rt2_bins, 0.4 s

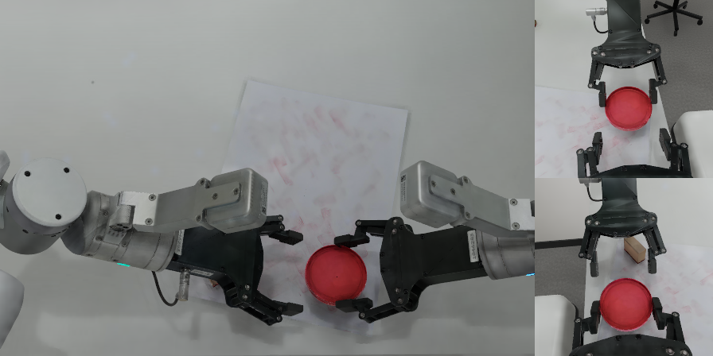R 490 -24 77, 1 83 -55, 100 -2 -1, 61. L 491 42 74, -1 -83 -55, -100 1 1, 69. Camera 271 59 722, 45 1 -89, 1 -100 0

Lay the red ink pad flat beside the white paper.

0 128 128 128 128 128 128 182 128 128 128 128 128 128 0
